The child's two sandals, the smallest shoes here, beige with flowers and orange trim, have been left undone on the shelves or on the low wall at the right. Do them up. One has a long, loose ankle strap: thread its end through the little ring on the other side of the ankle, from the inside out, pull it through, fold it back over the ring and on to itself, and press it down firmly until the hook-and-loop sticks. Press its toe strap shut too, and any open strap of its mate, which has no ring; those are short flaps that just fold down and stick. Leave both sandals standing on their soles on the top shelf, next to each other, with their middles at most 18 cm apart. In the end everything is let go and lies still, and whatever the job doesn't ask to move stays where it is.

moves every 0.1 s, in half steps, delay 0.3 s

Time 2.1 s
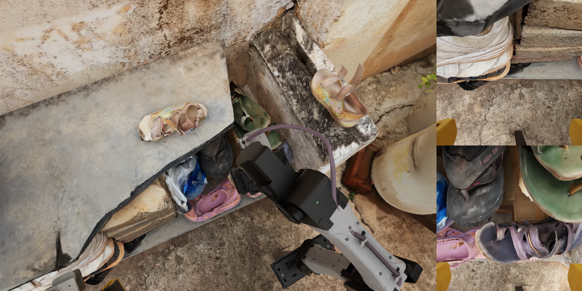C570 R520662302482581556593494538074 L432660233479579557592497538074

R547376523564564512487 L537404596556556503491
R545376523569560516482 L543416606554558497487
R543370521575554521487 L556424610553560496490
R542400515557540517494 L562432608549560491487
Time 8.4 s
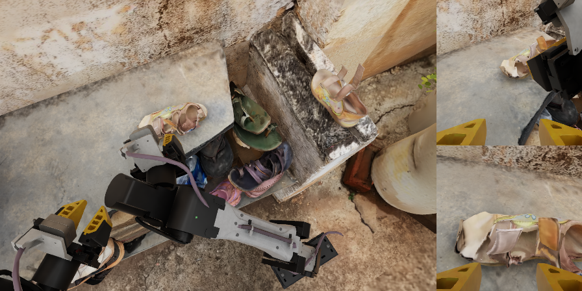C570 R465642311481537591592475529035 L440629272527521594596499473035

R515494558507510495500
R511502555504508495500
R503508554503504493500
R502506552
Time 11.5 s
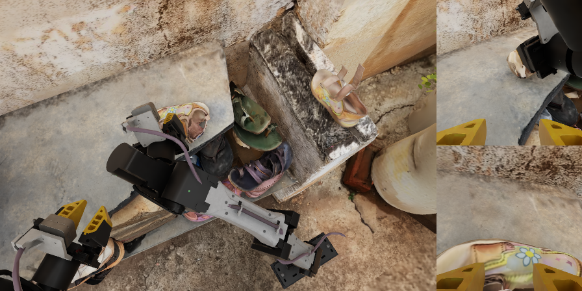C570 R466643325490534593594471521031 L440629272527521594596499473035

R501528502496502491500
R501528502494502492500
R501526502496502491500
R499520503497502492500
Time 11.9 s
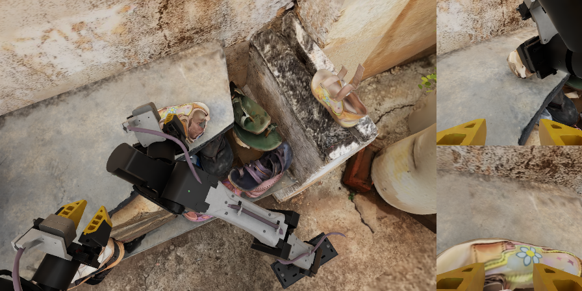C570 R466644325490534593594472520031 L440629272527521594596499473035

R499520503497500492500
R499520503497500492500
R499512503499500491500
R501504504502498492500
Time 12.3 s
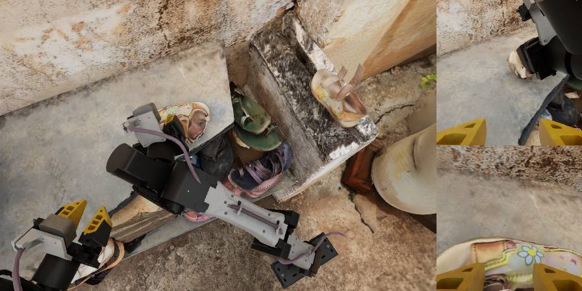C570 R466644325490535593594473520031 L440629272527521594596499473035

R499494506503496493500
R501488504504496492500
R505478504505496494500
R505470504507496495500
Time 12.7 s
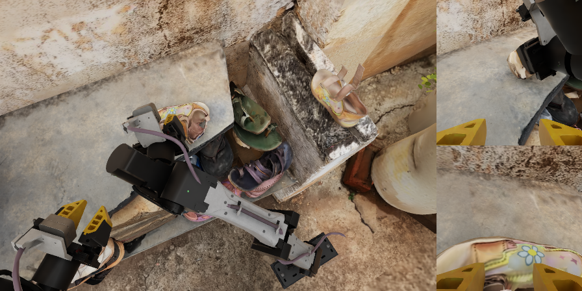C570 R466644325490534593594473520031 L440629272527521594596499473035

R505464497507496503500
R502462489507498510500
R498464475508500519500
R495462467507502524500
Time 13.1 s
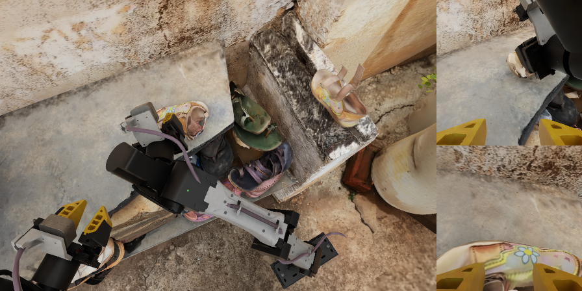C570 R466644325490534594593470521031 L440629272527521594596499473035

R503462462505504525500
R508456466505502525500
R510452469505502525500
R512452468505502525500
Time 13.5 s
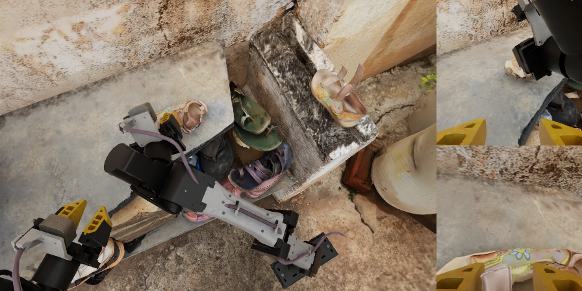C570 R464644325489532594594473520031 L440629272527521594596499473035

R512448465505504528500
R513448462505504528500
R511444463506504530500
R507456471507502524500
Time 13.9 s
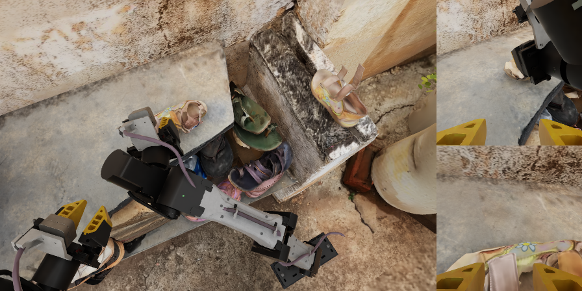C570 R463644322489532594596478519031 L440629272527521594596499473035

R506462477505500518500
R509466482505500514500
R514460481505500514500
R514460481505500514500
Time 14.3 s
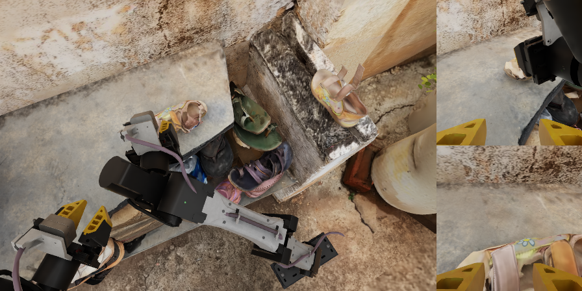C570 R463642320488531594597485517031 L440629272527521594596499473035

R514458481503500512500
R515460483505500511500
R510466490505500511500
R501494497
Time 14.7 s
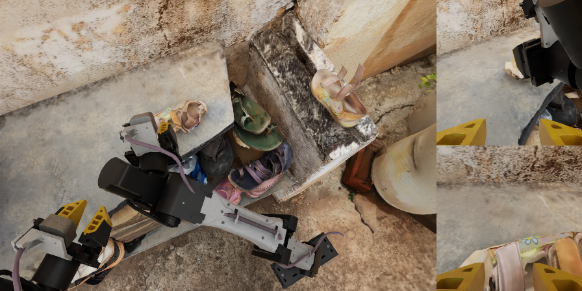C570 R463642319488531594598486517031 L440629272527521594596499473035

R499506498
R497508499
R497508499
R497508499
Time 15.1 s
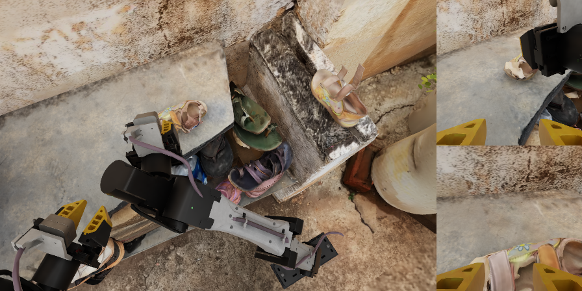C570 R465636317486527595598492517031 L440629272527521594596499473035

hold
hold
hold
hold
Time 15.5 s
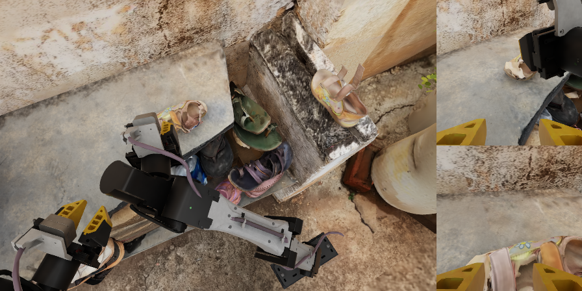C570 R464637317486528595598491517031 L440629272527521594596499473035

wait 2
R515498511492492498487
R529498521482482498487
R538496527476474497484
R544494536473470499490
R532502529474470498489
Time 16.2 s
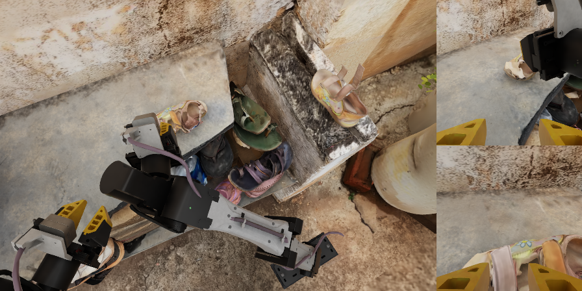C570 R464638317486528595598490518024 L440629272527521594596499473035

R516514523477472499494
R501518519483478500500
R499522516484484499500
R499524516489490498500
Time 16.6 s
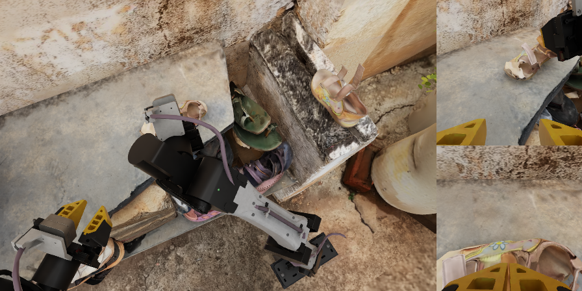C570 R473637323477541588595491529000 L440629272527521594596499473035

R500526517491494497500
R500522514493496497500
R499524516493496497500
R500530517493498497500
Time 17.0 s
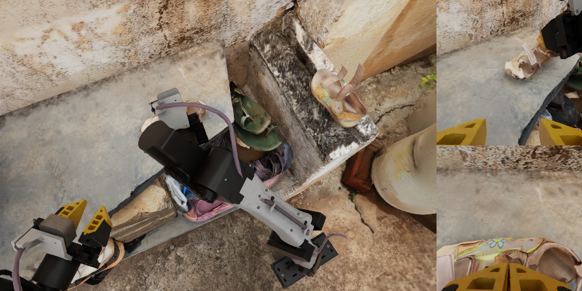C570 R474640325472547584593493535000 L440629272527521594596499473035

R500532517495498496500
R498536518495498496500
R497540517494498495500
R496538515494496495500
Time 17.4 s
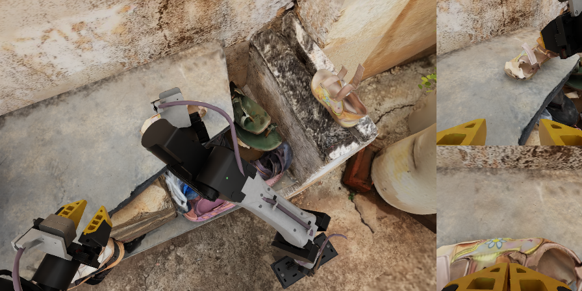C570 R474641326471547584593494536000 L440629272527521594596499473035

R497530509494496495500
R494530509494496495500
R492530510492496496500
R492530510492496496500
